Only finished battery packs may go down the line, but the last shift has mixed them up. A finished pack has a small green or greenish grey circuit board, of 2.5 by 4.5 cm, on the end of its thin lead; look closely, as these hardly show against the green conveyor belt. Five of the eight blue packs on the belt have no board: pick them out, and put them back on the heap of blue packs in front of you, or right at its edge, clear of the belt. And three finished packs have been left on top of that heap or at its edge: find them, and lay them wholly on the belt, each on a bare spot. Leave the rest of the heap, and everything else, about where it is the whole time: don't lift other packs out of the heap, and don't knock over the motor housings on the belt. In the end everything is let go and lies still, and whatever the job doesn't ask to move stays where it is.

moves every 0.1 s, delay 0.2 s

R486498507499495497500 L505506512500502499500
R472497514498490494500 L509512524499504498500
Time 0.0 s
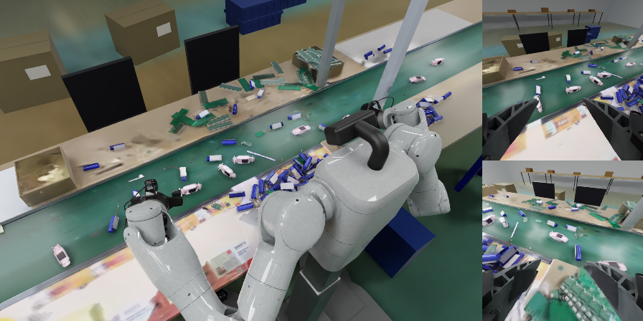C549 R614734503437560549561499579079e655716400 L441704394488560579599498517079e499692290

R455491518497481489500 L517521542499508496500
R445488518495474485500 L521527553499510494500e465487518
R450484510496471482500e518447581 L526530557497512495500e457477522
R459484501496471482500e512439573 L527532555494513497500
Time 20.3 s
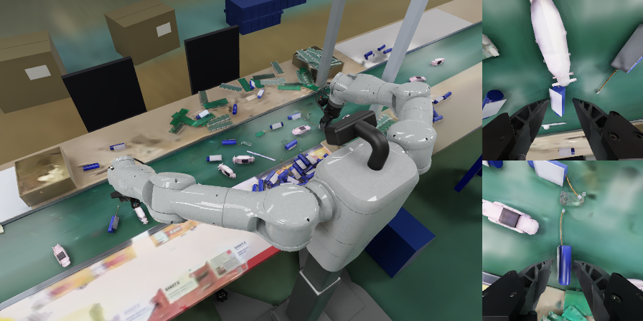C549 R604763530489599509568501573039e645668461 L399763431482594530408494461041e462663362

Re499495501
Re499495501
R502499502
hold
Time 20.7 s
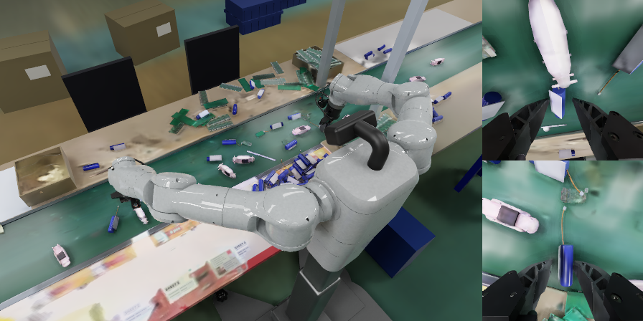C549 R604763530489599509568501573039e645668462 L399763431482594530408494461041e462664363

hold
hold
hold
hold
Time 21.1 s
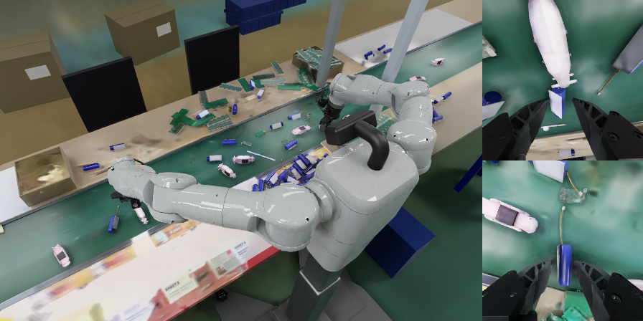C549 R604763530490599509568501573039e645668462 L399763431482594530408495461041e462664363

hold
R500499501500500500462 L500500501500500500460
R500499500500500500462 L500500501500500500460
R500500500500500500476 L499500500500500500473
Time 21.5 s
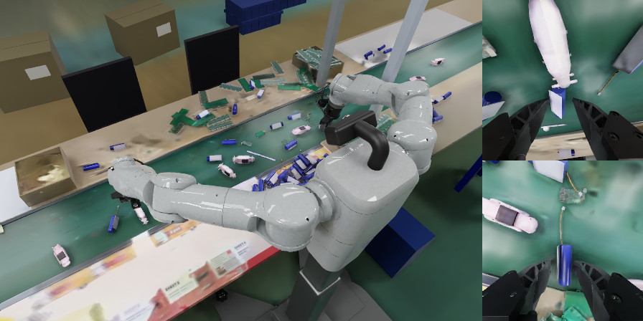C549 R604763530490599509568500573025e645668462 L399763431482594530408495461028e462664363

R500500499500500500480 L500499501500500500479
R501492499501498502480 L501485498499500500479
R501484499502495504480 L503471494499500500479
R503469499503494505490 L506450491501499501490
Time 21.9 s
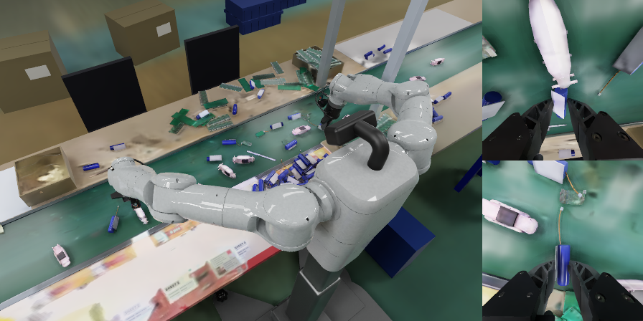C549 R603763529488599509567501574021e647666461 L400761431482594529408495461022e461661360

R503459496503493506490 L512439489501498500490
R500452490503491506490 L532443495500492498490
R499450484502489505490 L549454499499486498490
R493457470502483504490 L567473506499483497490
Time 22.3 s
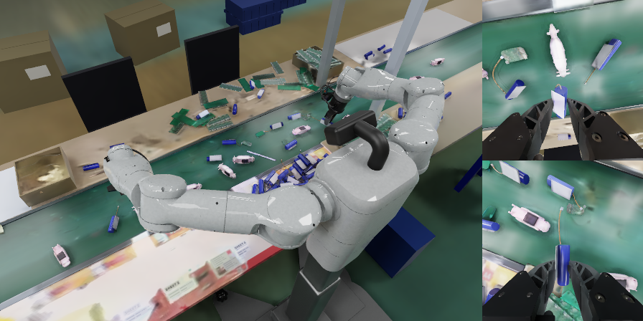C549 R604748527480597511558503581021e655661457 L404741425480594526412494453022e459651348

R490466460503478503490 L572487508499479497490
R485481449503475503490 L579495506497476497490
R483491445503474503490 L583497505496474498490
R484497441502474502490 L581498505497477499490
